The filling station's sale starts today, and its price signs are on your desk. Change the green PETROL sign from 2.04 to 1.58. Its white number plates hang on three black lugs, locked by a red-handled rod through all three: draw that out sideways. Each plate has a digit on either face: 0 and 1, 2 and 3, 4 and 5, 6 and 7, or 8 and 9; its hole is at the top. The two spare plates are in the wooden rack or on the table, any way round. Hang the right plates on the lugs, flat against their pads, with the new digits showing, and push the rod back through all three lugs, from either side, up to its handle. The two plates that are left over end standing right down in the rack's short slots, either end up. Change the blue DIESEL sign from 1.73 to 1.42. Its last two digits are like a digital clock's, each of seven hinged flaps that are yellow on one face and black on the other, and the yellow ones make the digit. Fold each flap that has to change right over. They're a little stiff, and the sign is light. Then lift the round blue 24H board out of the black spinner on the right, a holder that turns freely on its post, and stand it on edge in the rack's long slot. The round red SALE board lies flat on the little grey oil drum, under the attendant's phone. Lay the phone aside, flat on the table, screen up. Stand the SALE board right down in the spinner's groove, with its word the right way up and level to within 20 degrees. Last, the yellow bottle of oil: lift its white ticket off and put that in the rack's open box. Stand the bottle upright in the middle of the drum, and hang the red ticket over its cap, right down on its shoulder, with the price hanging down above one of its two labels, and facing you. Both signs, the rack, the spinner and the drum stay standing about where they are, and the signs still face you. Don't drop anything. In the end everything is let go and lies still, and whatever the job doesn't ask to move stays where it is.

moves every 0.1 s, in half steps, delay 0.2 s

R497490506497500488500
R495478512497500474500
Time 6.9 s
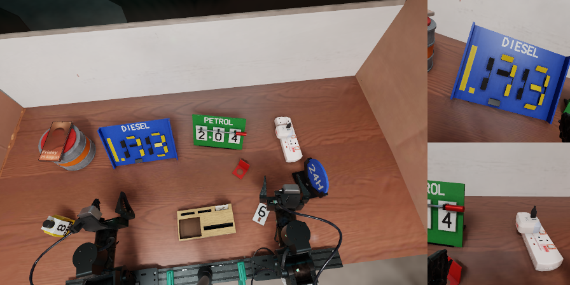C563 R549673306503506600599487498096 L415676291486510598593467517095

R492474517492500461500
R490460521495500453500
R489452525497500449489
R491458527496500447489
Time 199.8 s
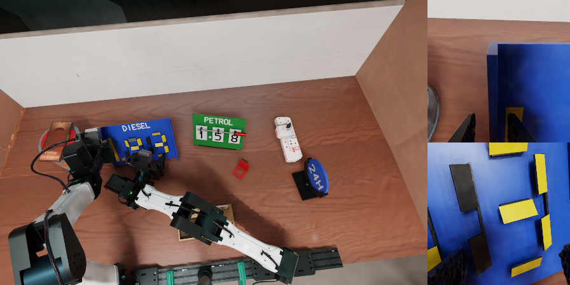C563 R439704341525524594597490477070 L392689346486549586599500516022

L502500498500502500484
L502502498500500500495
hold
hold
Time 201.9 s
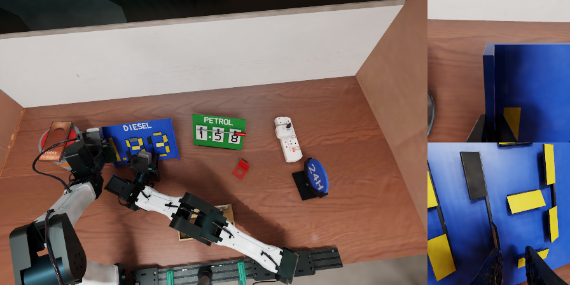C563 R438706340524525594597490478019 L394689346487549586599500515005

R501490506 L496500498
R500490504 L496500498
R500490504 L496500498
R498490504 L496500498
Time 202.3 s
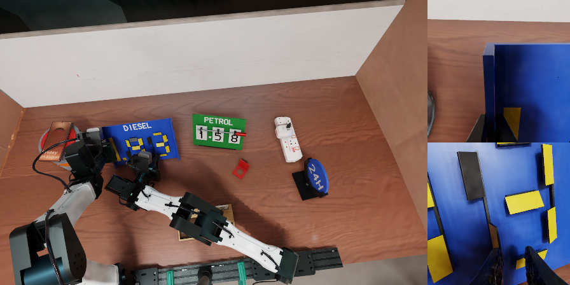C563 R439706340525524594597489477019 L394689346487549586599500515005

R496490504 L496500498
R496490502 L496500498
R496492502 L496500498
R494494499 L496500498
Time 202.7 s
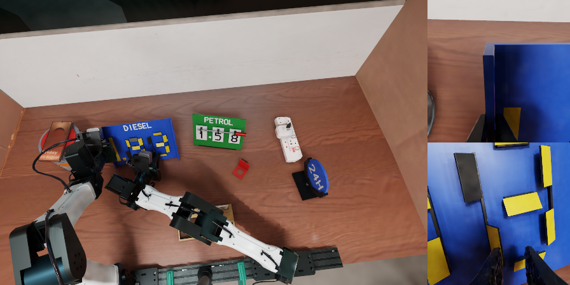C563 R439705341525524594597489477019 L394689346487549586599500515005

R496496500
R496498498
R496500498
R496500498
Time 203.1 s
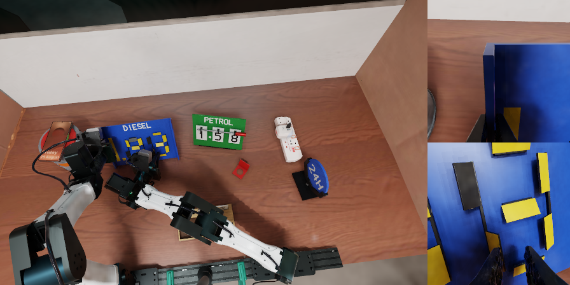C563 R439704341525524594597490476019 L394689346487549586599500515005

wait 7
R502504502
R505504507
R507504509
R511508507
R513510505497498494500
R514510503497498494500
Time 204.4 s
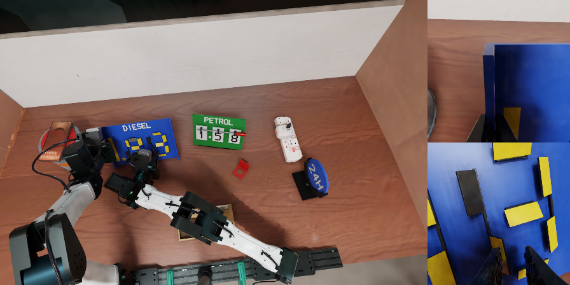C563 R438704342525523594597494476019 L393689346487549586599500515005

R512508501495498491500
R510504501495498493500
R510502501497498494500
R510502501497498494500
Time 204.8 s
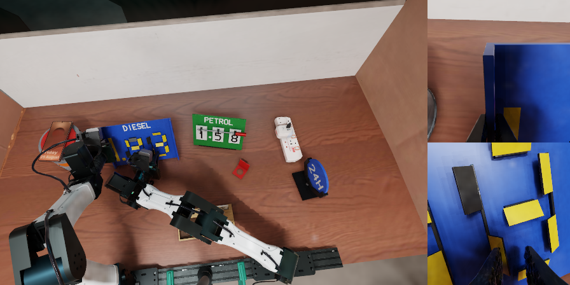C563 R438705342524523594597494476019 L393689346487549586599500515005

R508498503
R506494505
R502490504
R500490504
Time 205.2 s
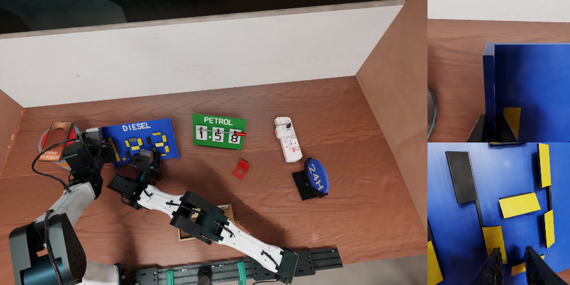C563 R440706342524524594597489478019 L393689346487549586599500515005

R500490502
R500492502
R500494502
hold
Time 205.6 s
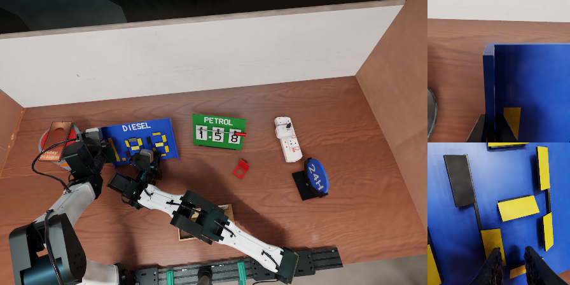C563 R440706342524524594597489478019 L393689346487549586599500515005

hold
hold
R499486472
R500472446
R495472449
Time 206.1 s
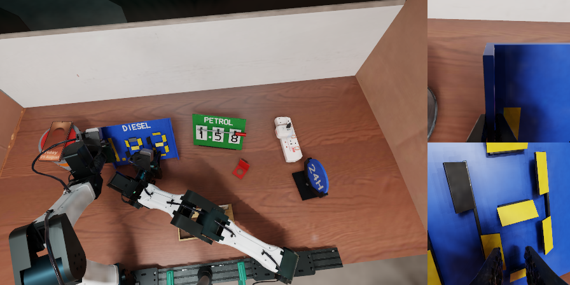C563 R440705342524524594597490478019 L393689346487549586599500515005

R504476464499500508508
R522490478489502505508
R536500486486502500522
R530502487485502504518
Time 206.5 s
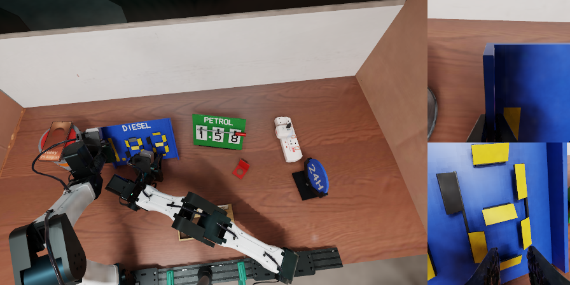C563 R443701338526526593596486477024 L393689346487549586599500515005

R533504490486504502526
R533504490484504502519
R525498493485504506527
R517490494487504509518
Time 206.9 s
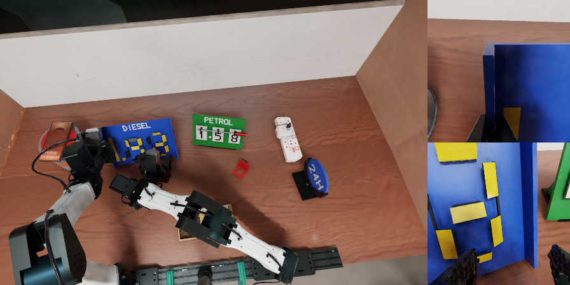C563 R450700336529532590595481476058 L393689346487549586599500515005

R512492497487506507516
R508496501485508504508
R495500513487506507500
R483510524491504507500
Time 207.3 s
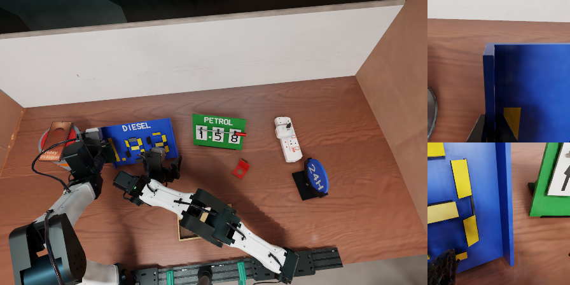C563 R455699336533539586594476475086 L393689346487549586599500515005

R489534523494502501500
R494554517492500497500
R497564512493500493500
R495562506493498491500
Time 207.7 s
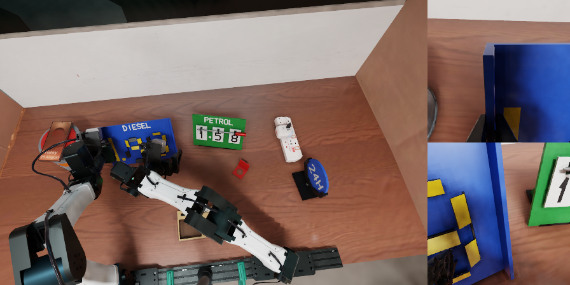C563 R455694340533543584594482473088 L393689346487549586599500515005

R497558506495498491500
R497556508495498491500
R503560508493498489500
R505562507491498487500
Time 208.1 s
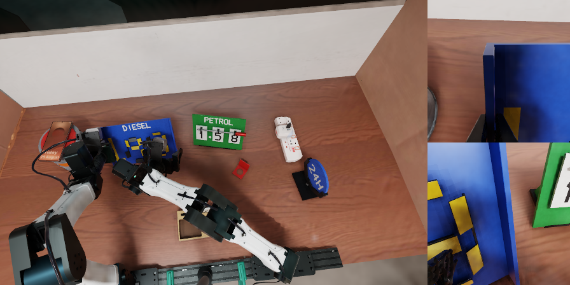C563 R455695342532543584595483472088 L393689346487549586599500515005

R506564501491498487500
R502562496491498487500
R501562494491498487500
R501558494491498487500
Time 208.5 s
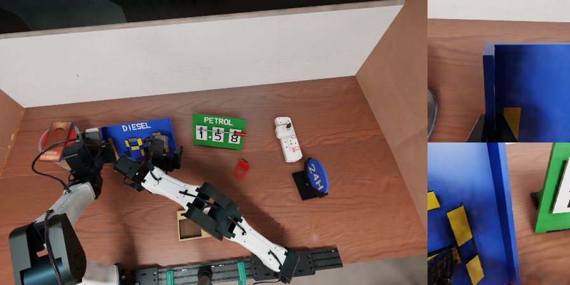C563 R456695344532543584595484472088 L393689346487549586599500515005

R499558494491498487500
R499558494491498489500
R499550494493498491500
R496528496496498496500
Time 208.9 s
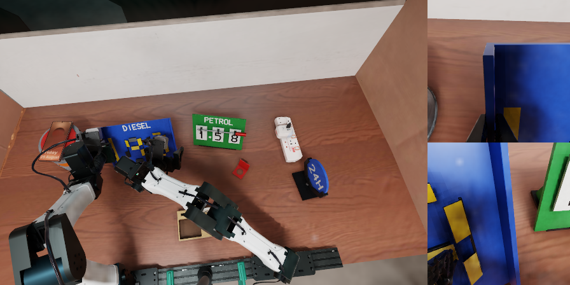C563 R456698344533543584594481472088 L393689346486549586599500516005

R496516496
R496502498
R496494498
R496494500
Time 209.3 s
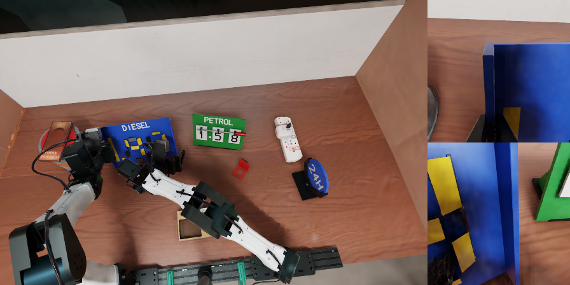C563 R456704343534545583594477474088 L393689346486549586599500516005

R498494500
R500494500
R500494500
R502496498
R502496500
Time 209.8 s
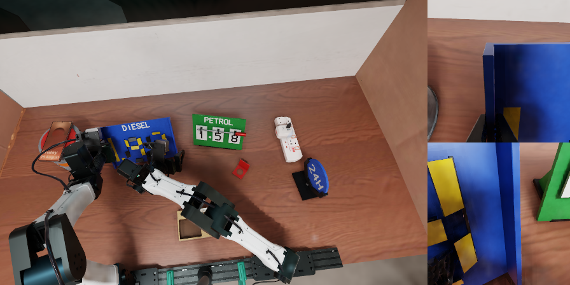C563 R456703343534545583594478474088 L393689346486549586599500516005

R502496500
R502494500
R500494500
R500494500500500500477
R500494500500500500477
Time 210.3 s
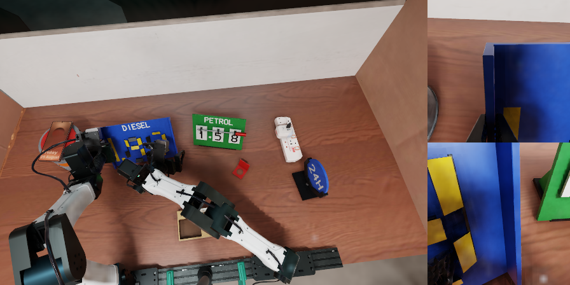C563 R456704343534545583594478474088 L393689346486549586599500516005

R500494500500500500489
R500494500
R500494500
R500494500
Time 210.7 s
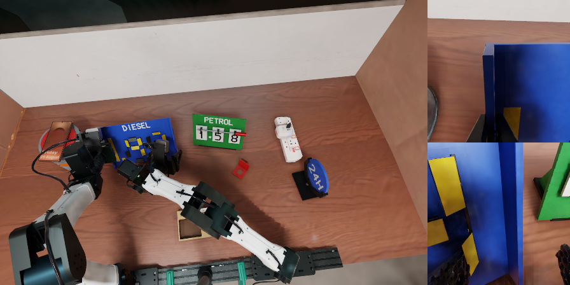C563 R456704343534545583594478474065 L393689346486549586599500516005

R500494500500500500476
R500494502502500500476
R500492502502500500489
R500494502
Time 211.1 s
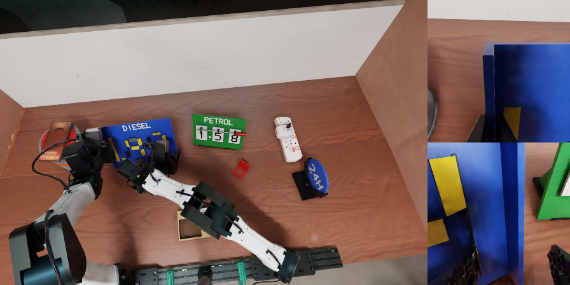C563 R456704343534545583594477474047 L393689346487549586599500515005

R500494502
R500494502
R500494502
R500494500
R500494500
R500494500
R500496500
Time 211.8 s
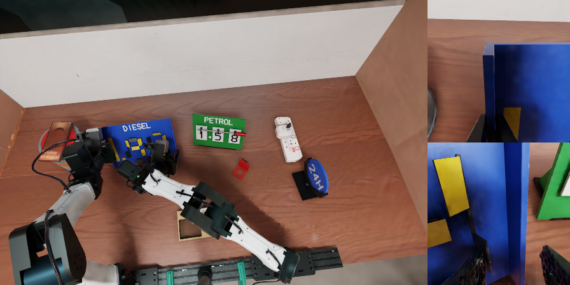C563 R456704343534545583594477474042 L393689346487549586599500515005

R498496500
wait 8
R504498504
R509502507500500504500
R511504507
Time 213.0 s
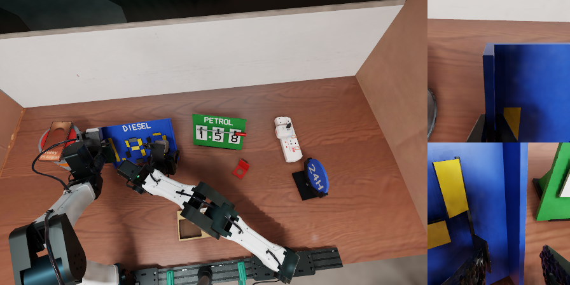C563 R456704343534544583594477474042 L393689346487549586599500515005

R513510505
R514518503494500495500
R512520501494500495500
R510520501494500495500
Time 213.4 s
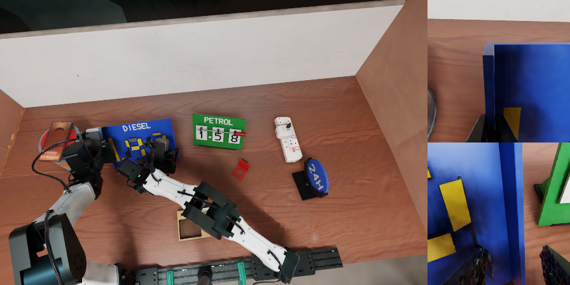C563 R456701344533543584594481473042 L393689346487549586599500515005

R510520501494500497500
R508518501494500497500
R508516501
R506512503
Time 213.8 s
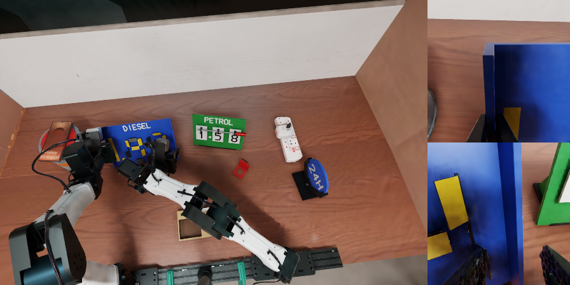C563 R456702344533544584594480474042 L393689346487549586599500515005

R504510500
R504510500
R502508500
R502506500
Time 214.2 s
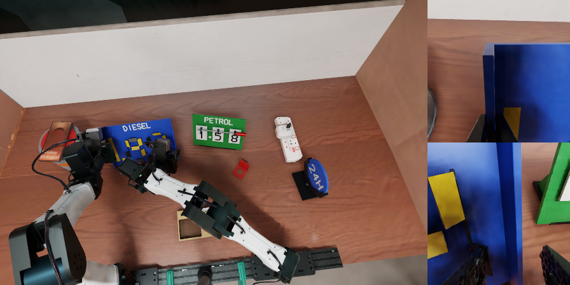C563 R457703344533545583594479474042 L393689346487549586599500515005

R500506498
R500504498
R498504498
R498504498
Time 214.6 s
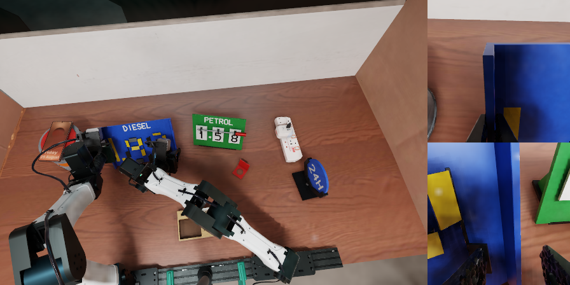C563 R457703344533545583594479474042 L393689346487549586599500515005

R498504500
R498504500
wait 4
R498504502
R500504504
R500502504
R500502504
R498502504
R498502504
R500502504
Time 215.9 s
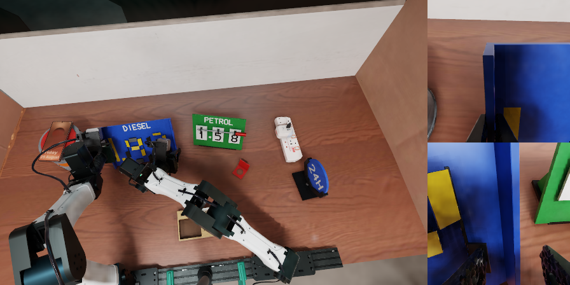C563 R457703344533545583594478474042 L393689346487549586599500515005

R500502504
R500502504
R500504502
hold
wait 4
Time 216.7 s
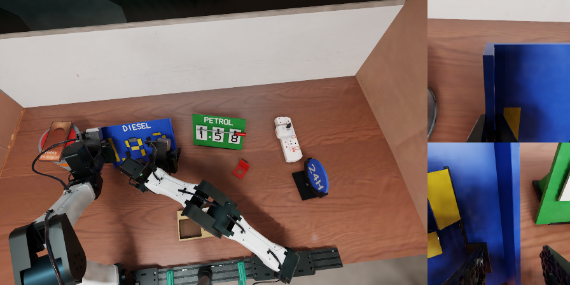C563 R457703344533545583594478474042 L393689346487549586599500515005

hold
R498480480 L500502496500500500519
R499460458 L501502490498500500519
R496444445 L503504486498500498511
R508422465499502508500 L506500481
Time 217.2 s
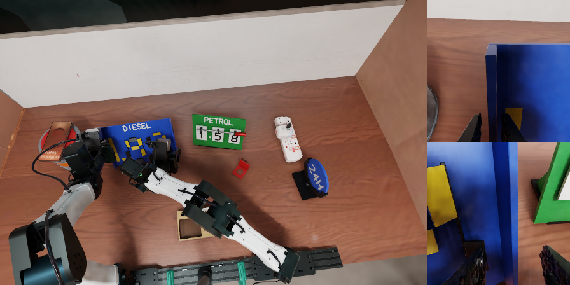C563 R459704344535546582593475474042 L393689346486549586599500516018

R520400484495504510500 L506490479
R530386501493506511500 L504480478
R545394513489506513500 L506472481504504500500
R562412519485508510500 L510470483504506500500
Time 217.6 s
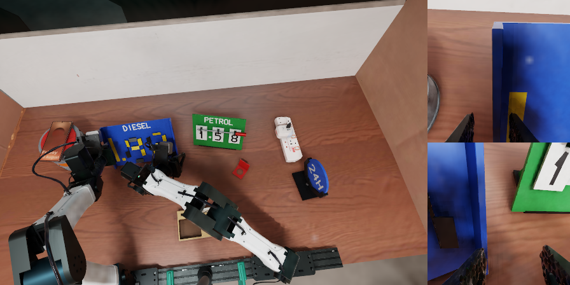C563 R463701339540549578591466475042 L393691343485551584598500518024

R577428516480506502500 L514468483506506501500
R560446506482502500500 L511474487506506501500
R558452500480500500500 L510478481504506500500
R565454497478500498500 L511484475502506500500
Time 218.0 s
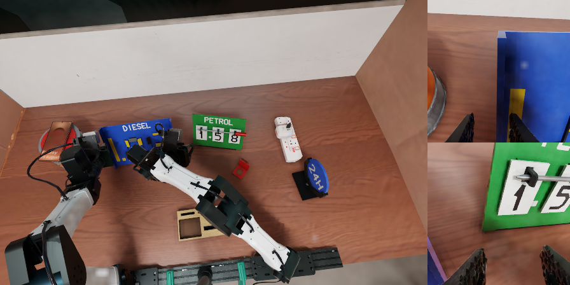C563 R473692344544555571589465472042 L393687341484550585598500518024

R578448500476500497500 L511482471502506500500
R563450499482500500500 L512482479502508500500
R563450495482498502500 L511486489502508500500
R568454489480498502500 L513492495502508500500
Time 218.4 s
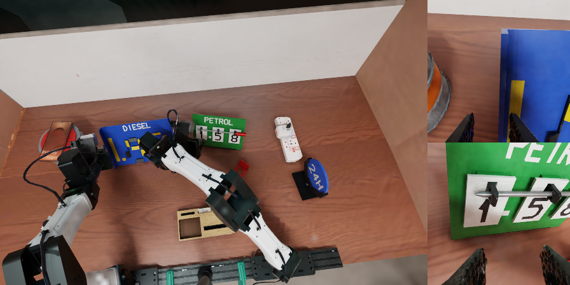C563 R484690347548562563588460473042 L393685337483550585598500520024

R578452488476498501500 L514494498502510500500
R561454491482498502500 L512494497502510500500
R562456487481498504500 L514494498502510500500
R567460479477496504500 L512494497502508500500
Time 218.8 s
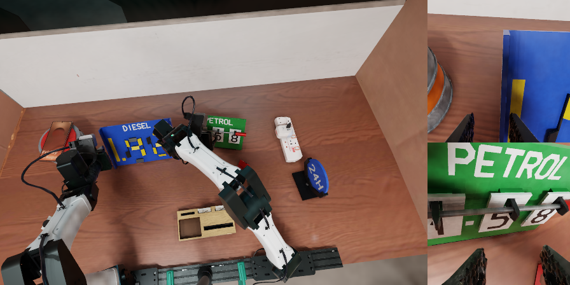C563 R496686348550567555586456475042 L393684336483550585598500520024

R579456478475496505500 L510496499502506500500
R562458481481496506500 L506498501
R561458476483496506500
R564464469479494506500
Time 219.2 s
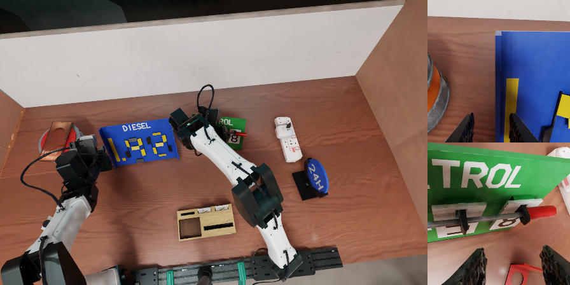C563 R507683349550573546586454479042 L394684336486549586599500517024

R576464466475494507500
R560464470483496508500
R558464468483494510500
R561466460481492512500
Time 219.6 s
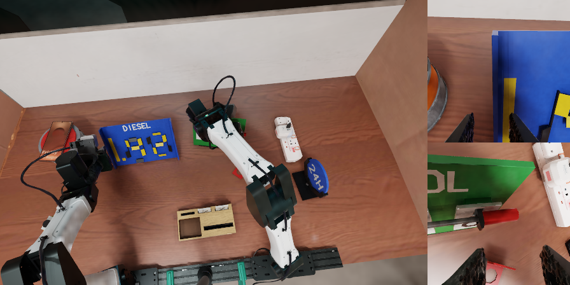C563 R519681348550578537587453482042 L394684336486549586599500516024

R571466453479492512500
R556466462485494510500
R551468457485490512500
R554472449482490514500
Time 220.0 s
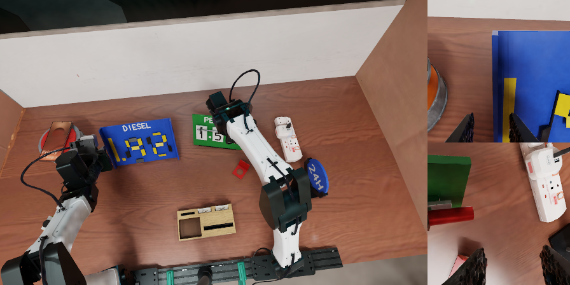C563 R531678345547583529588455486042 L394684336486549586599500516024

R567472443480490516500
R549472453486492515500
R542474450486488517500
R545478440486486519500
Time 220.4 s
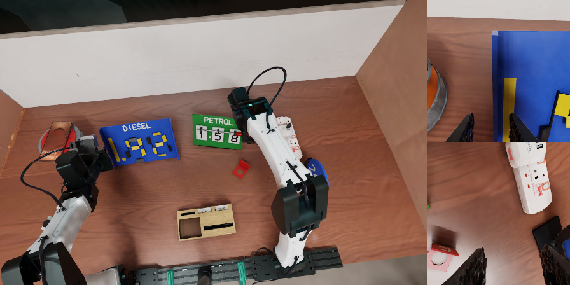C563 R542675341542588522591459489042 L394684336486549586599500516024

R556476432484486522500
R540474444490488517500
R532476443492486519500
R533482435489484523500
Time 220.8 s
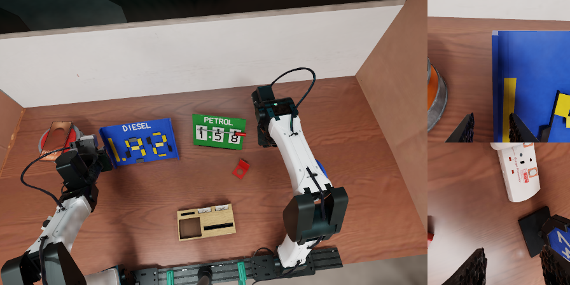C563 R553673335535592516593465493042 L394684336486549586599500516024

R544482424489484527500
R529482439494486521500
R519482438498482522500
R520486430499480526500
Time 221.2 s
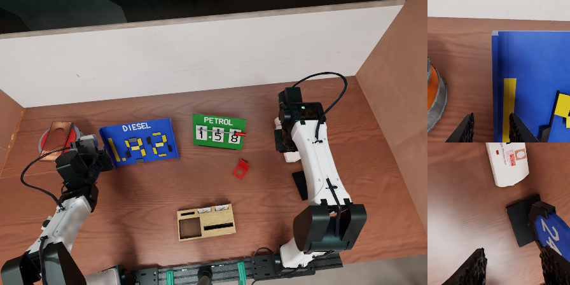C563 R562671328527596512596473496042 L394684336486549586599500516024

R531486419501480530500
R515484437503482525500
R507486438509476525500
R507490432513474528500
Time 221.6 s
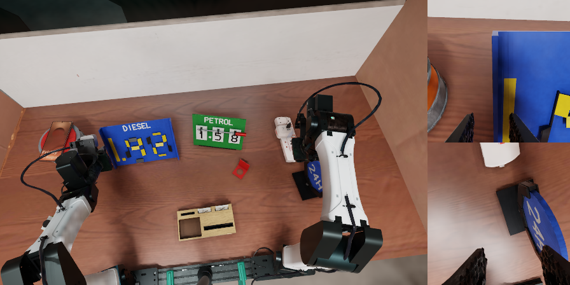C563 R571670319517598512599483499042 L394684336486549586599500516024

R518488426517474528500
R516486429529470525500
R511490433538466524500
R496492447532468522500
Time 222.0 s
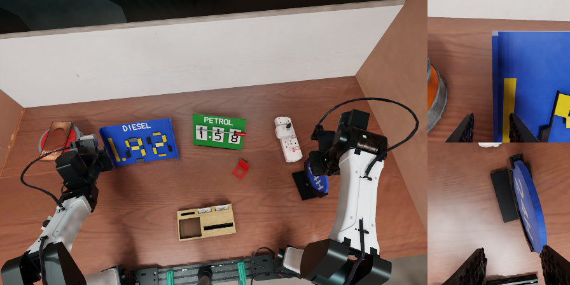C563 R579669308506598516600494503042 L394684336486549586599500516024

R496500465534466518500
R496508479535468514500
R498512482533472512500
R487504491529476509500
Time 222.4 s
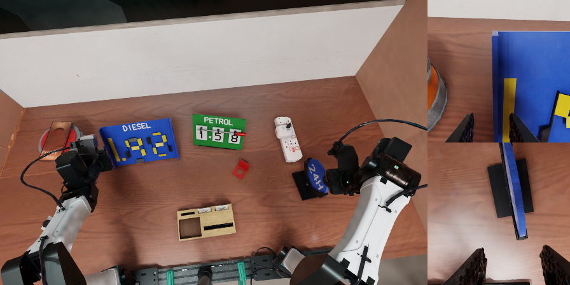C563 R585669299496595530600501510042 L394684336486549586599500516024

R481502504525478507500
R481502512522482504500
R481504512518486504500
R481506510516490504500
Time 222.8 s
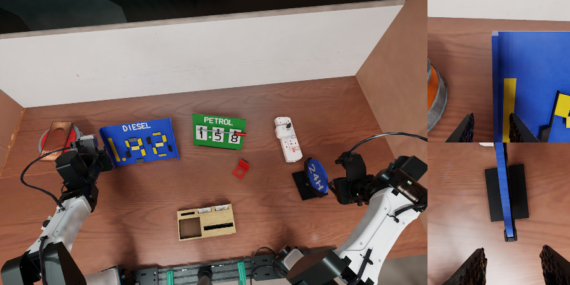C563 R589672298492592539599502517042 L394684336486549586599500516024

R483508510514492503500
R483510508513494505500
R483510508513494505500
R479508506511494507500
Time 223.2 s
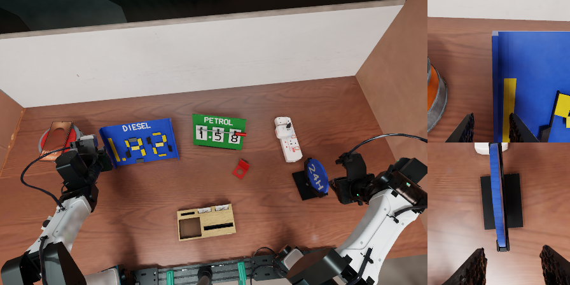C563 R591673300492590544598499520042 L394684336486549586599500516024

R475504503509494507500
R474502503507494507500
R476500501507494507500
R476500501507494507500
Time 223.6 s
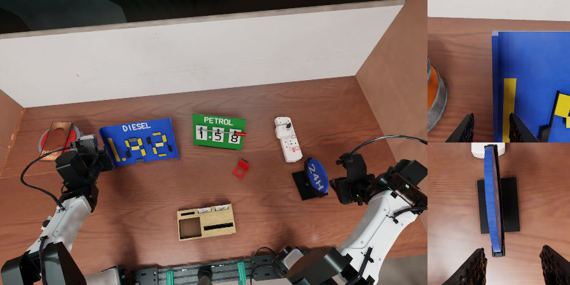C563 R592675301493588546598498520042 L394684336486549586599500516024

R476500501505494507500
R480498502506496505500
R486494500
R490494501
